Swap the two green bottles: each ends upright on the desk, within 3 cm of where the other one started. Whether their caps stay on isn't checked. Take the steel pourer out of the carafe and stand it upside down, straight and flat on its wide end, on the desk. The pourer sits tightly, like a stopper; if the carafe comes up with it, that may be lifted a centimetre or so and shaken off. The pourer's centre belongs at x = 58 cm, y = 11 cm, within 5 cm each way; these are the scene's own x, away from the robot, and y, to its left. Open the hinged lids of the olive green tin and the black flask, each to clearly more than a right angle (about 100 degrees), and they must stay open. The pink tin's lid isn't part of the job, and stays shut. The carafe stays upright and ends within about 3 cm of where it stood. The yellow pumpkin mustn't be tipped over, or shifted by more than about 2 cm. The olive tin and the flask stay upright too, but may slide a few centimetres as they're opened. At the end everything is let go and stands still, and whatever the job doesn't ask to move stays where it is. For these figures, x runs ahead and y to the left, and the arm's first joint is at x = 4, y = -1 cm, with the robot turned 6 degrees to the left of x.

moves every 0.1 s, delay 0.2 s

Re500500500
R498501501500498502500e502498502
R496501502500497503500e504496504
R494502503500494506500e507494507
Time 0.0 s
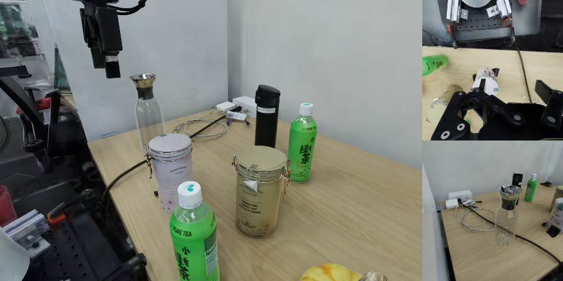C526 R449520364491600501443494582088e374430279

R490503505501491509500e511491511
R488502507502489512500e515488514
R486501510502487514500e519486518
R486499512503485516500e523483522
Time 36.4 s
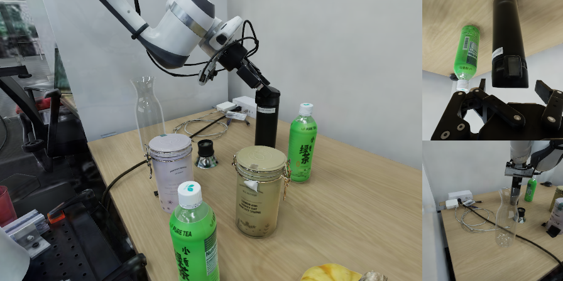C526 R540546417571569486519500598088e414443368

hold
hold
hold
R500500499499500501460
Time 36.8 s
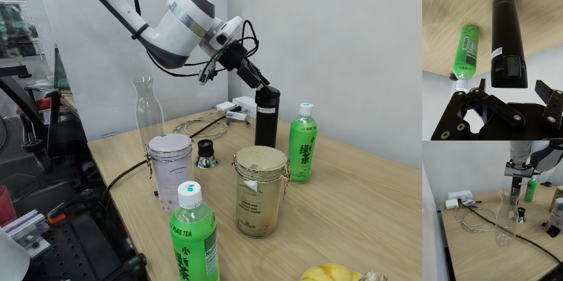C526 R540546417571569487519500598088e414443368

R500500499500500501460
R500500499500500501460
R499499499500500500460
R499499499500500500460
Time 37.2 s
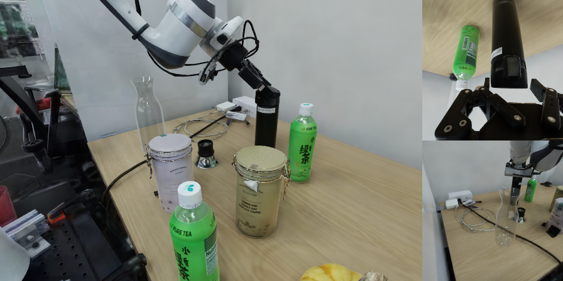C526 R540546417571569487518500598066e414443368

R498499500500500500460
R498499500500500500460
R498499500500500500460
hold
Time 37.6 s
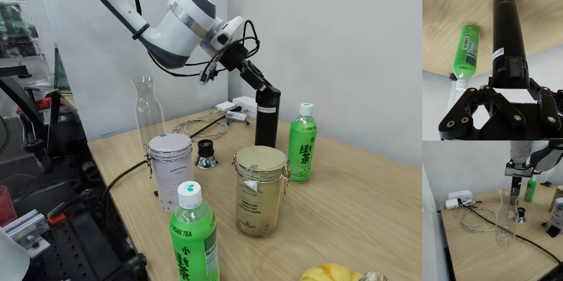C526 R540546417571569487518500598064e414443368

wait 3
R499499500500500502490
R499499500501500503490
R499498499502500508490
R499498499503501512490
R498498499504501516490
R495497499505501518490
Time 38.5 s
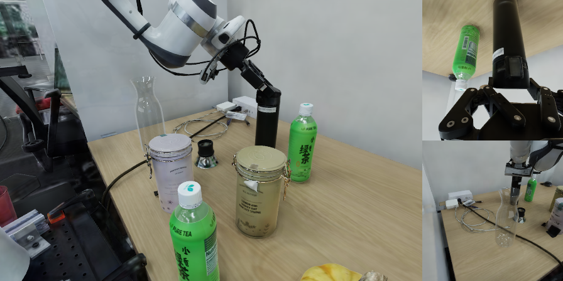C526 R541546417568572487518501598064e417442366

R493497499505500519490
R492497499505500519490
R492498500505500519490
R492498500504500519490
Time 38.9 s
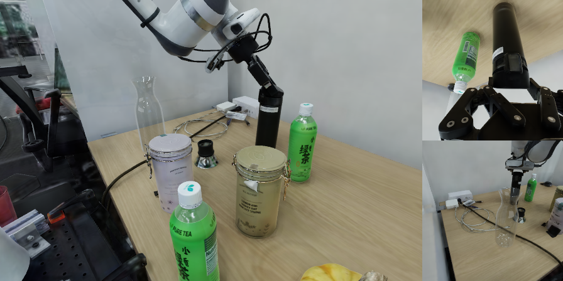C526 R542545417556582490519500598064e424439360

R493498500504500519490
R494498500504500519490
R495499499504501519490
R496499499504501518490
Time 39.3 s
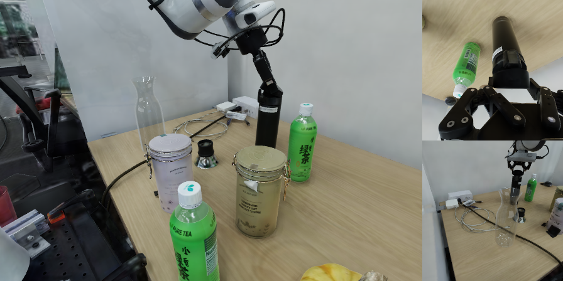C526 R542544417540591493518499598064e431437355

R497499499503501518490
R497499500503500518490
R499500500503500518490
R502500499503500518490
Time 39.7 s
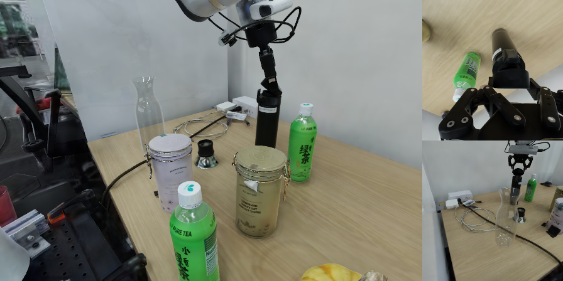C526 R541543417523597497519498598064e436437353

R505501499502500517490
R506502499502500517490
R507502501502501517490
R507502501502501517490
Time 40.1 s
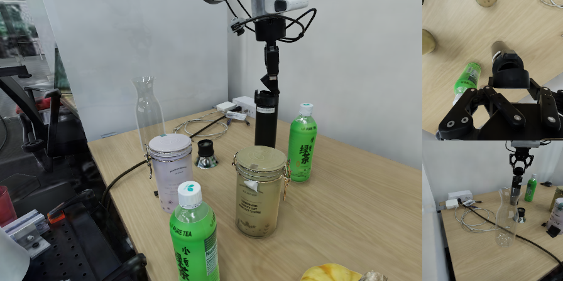C526 R541541416506600501519498598064e442440352

R507503501502501517490
R508503501502500517490
R507503501502500515490
R507504502501500513490
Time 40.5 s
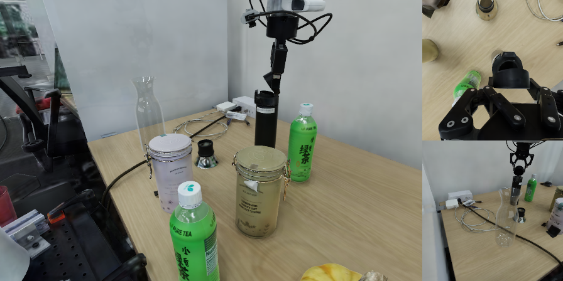C526 R541541416489599505519497598064e449445352

R506504502500501510490
R505504503499501507490
R503505503499501505490
R502505502499501503490
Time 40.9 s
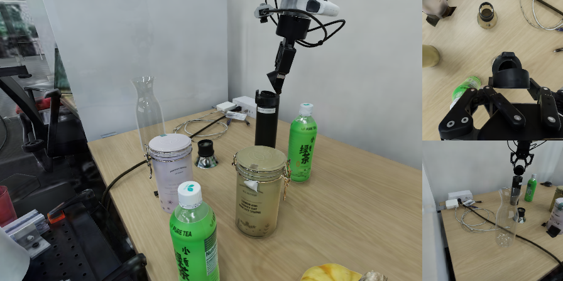C526 R543540416479598507519497598064e454450352

R502505501
R501505500
R501505500
R501505500
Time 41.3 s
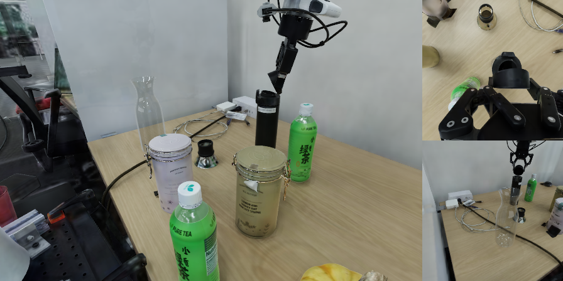C526 R543540416478597506518498598064e456452353

R501505500
R501505500
R501505499
R501505499
R500505499
R500505499
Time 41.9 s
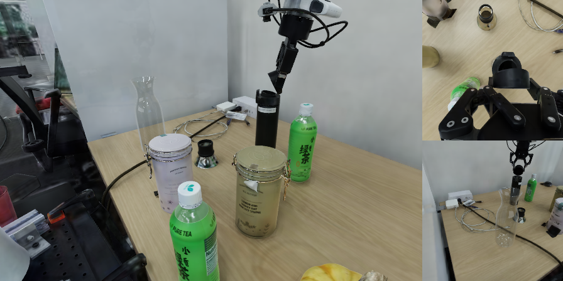C526 R543540417477597507518498598064e456453353

R500505499
R500505499
R500505499
R500505499
R500505499
R499505499499501501520
R499505499499501501520
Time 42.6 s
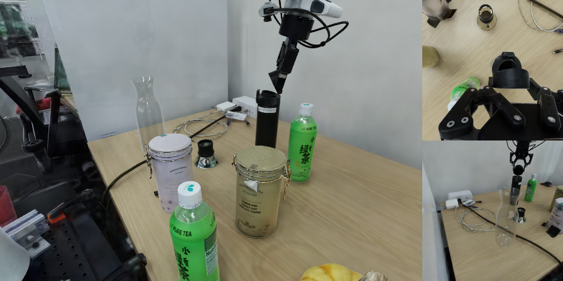C526 R543540417477597507518498598064e457453353

R499505499499501501520
R500503500499501500514
R501498500499501500505
R501494500
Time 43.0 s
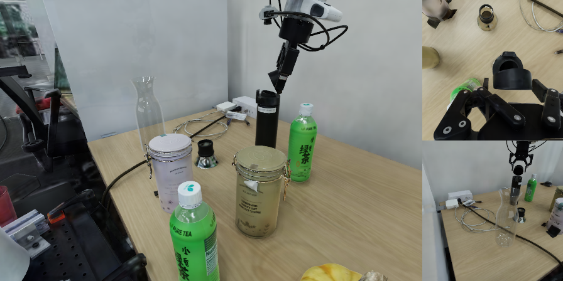C526 R543543416475597506519499598084e457454353

R501493500
R500493500
R500494499
R500494499
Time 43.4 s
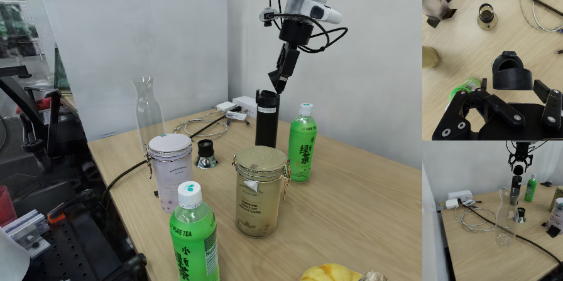C526 R543543417476597506518499598084e458455354

R500494499
R500494499
R500494499499502497500
R500494499499502494500
R501495499497502487500
R501495498495501479500
R497494495493501474500
R491492493492501471500
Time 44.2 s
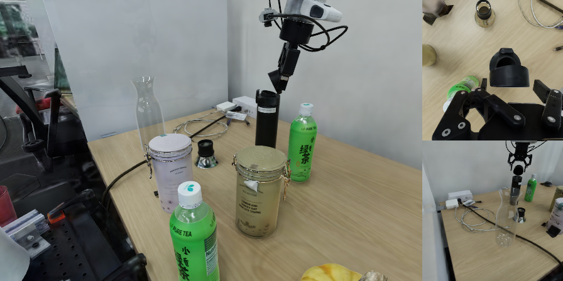C526 R547544419487599504519498598084e453452355

R488490490493501470500
R486490487493501470500
R486491485494500470500
R486493485495500471500
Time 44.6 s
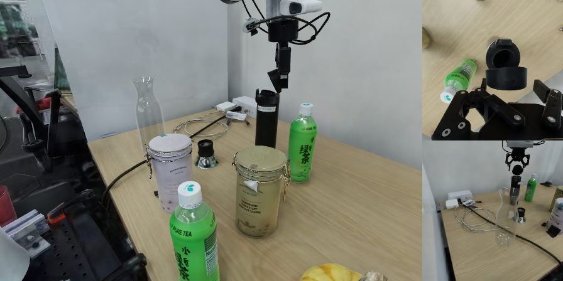C526 R548543420513599497520500598084e444446357

R486494486495499471500
R486494488495499471500
R486494489496499472500
R487495492497498474500
